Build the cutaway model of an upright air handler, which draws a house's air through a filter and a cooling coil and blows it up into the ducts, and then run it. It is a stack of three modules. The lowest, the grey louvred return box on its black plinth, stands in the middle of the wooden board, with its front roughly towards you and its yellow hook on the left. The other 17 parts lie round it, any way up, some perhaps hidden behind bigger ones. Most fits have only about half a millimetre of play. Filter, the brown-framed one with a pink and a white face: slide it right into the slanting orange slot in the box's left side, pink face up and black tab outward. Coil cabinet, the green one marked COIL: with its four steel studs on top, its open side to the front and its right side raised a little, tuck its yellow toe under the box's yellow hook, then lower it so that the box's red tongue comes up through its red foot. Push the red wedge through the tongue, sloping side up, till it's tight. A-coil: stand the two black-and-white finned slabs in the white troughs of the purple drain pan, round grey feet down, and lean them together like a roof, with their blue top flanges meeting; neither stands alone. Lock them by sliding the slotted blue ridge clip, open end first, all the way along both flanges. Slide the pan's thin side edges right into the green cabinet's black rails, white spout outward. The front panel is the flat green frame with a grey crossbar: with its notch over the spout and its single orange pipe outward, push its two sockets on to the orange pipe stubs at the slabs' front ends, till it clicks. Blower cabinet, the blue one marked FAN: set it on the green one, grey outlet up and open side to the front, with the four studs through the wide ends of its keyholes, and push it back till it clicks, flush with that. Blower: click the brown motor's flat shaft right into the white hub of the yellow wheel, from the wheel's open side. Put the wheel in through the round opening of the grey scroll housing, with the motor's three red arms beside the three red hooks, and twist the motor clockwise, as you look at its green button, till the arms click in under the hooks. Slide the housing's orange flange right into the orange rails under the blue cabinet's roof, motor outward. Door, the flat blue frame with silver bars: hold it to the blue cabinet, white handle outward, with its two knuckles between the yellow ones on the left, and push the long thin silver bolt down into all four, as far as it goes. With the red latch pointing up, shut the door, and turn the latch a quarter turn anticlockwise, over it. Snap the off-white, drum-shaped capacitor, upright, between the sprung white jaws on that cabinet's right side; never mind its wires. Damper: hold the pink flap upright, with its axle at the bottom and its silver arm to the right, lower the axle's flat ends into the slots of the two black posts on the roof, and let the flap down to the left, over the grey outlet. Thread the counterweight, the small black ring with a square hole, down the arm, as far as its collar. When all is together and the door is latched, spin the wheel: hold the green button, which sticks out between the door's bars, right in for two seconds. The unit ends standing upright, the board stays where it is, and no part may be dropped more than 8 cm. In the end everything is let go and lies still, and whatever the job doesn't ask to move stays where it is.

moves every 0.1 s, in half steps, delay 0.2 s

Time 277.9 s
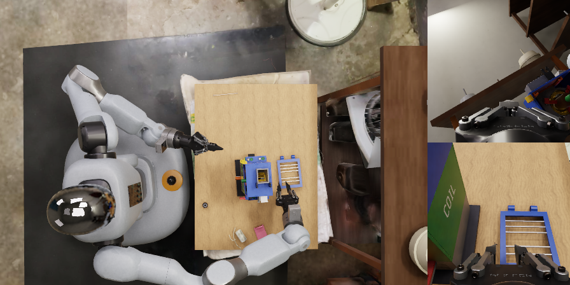C589 R579983213495579561600499509027e506885137 L516931247588457481506550414000e375947310

R500514512
R499514508
R501512508
R501510510
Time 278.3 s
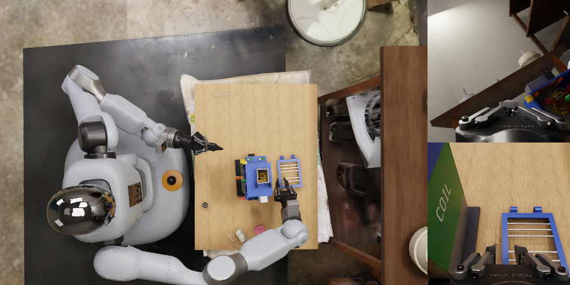C589 R578987217494579562600501508027e507889140 L516931247588457481506550414000e375947310

R501510508
R501510508
R501510508
R499508508e498516498
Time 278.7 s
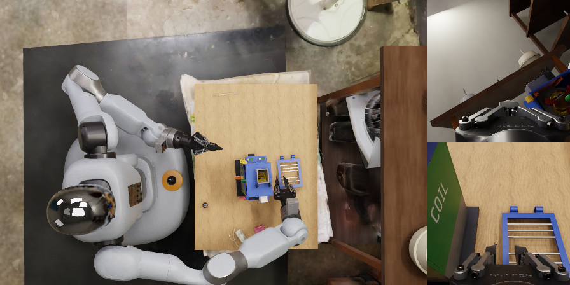C589 R578989218494579562600501508027e507890141 L516931247588457481506550414000e375947310

R499504504500500498473e499512496
R502498502502500500473
R501500496500500500484
R502500498500500500492
